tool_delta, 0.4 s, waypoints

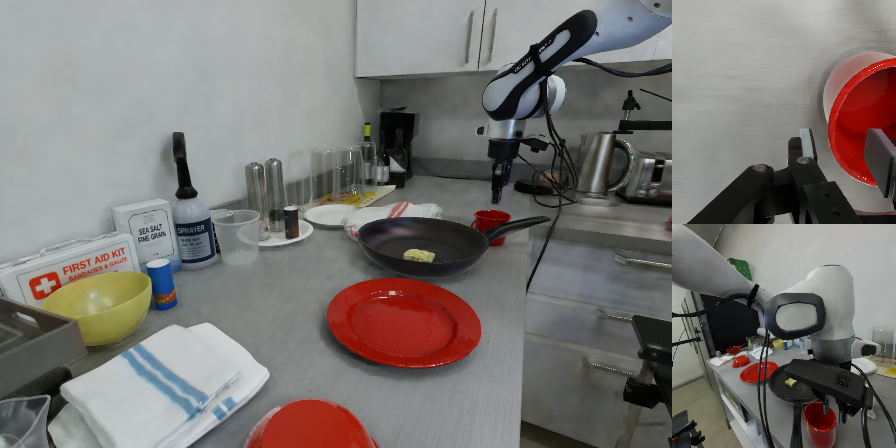R 448 248 927, 1 100 0, -49 0 -87, 32. Camera 363, 0 32 95, 100 1 0

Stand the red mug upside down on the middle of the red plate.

R500503545500500500501
